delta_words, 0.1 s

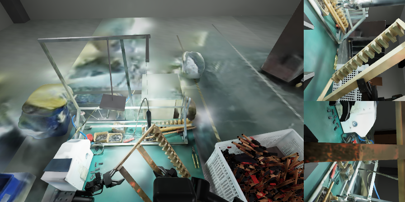R 21 1027 361, -75 29 59, 62 -1 78, 30. L -221 1092 362, 90 10 43, 44 -1 -90, 69. Camera 1303, -1 71 70, 100 1 0

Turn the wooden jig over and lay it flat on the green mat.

R down 18 tipnear 5 cw 6 tipright 5 close 30 L left 11 down 7 near 8 tipnear 1 ccw 3 tipleft 1 open 1
